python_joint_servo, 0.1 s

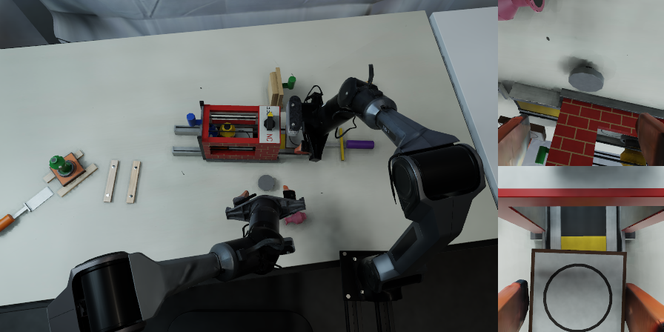R joints 5 107 -61 30 48 -94, 339 -192 71, 8 35 -93, 98 -21 1, 63. L joints -72 113 -67 54 43 60, 201 -86 87, 63 -17 -76, 4 98 -19, 77. Camera 6 -2 869, 32 -7 -94, -14 -99 2
right.servo_j([0.082, 1.871, -1.063, 0.531, 0.839, -1.646])
right.gripper.move(0.063)
left.servo_j([-1.253, 1.967, -1.169, 0.947, 0.753, 1.045])
left.gripper.move(0.077)

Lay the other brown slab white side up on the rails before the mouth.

right.servo_j([0.096, 1.929, -1.100, 0.516, 0.830, -1.671])
right.gripper.move(0.052)
left.servo_j([-1.274, 2.042, -1.231, 0.958, 0.839, 1.107])
